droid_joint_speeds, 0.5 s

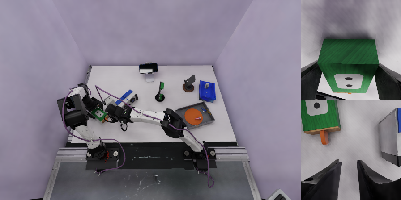R joints 71 135 114 -25 17 21, 234 247 75, 50 52 -69, 70 -72 -4, 24. L joints 21 108 69 -53 0 -33, 283 390 21, -2 -1 -100, 80 -59 -1, 76. Camera -173 11 951, 52 -1 -85, -1 -100 0

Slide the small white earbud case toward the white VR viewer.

[-0.11, -0.35, -0.41, -0.09, -0.02, 0.23, 0.72, 0.00, -0.09, 0.15, -0.25, 0.01, 0.01, 0.09]
